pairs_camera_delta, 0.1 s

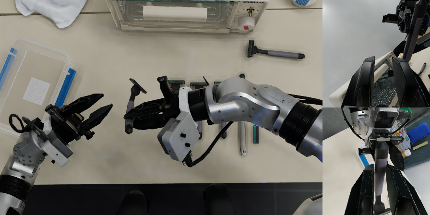R -47 20 642, -93 20 32, -36 -73 -58, 12. L -99 -7 661, 82 -46 -34, 57 68 45, 20. Camera 842, -4 -17 -99

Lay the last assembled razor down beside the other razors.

R: position x=+2 y=+5 z=+29 rotation rx=+6.1 ry=+8.4 rz=-4.7 grip=-12 | L: position x=-10 y=-2 z=+15 rotation rx=-2.7 ry=-4.3 rz=-0.8 grip=-2
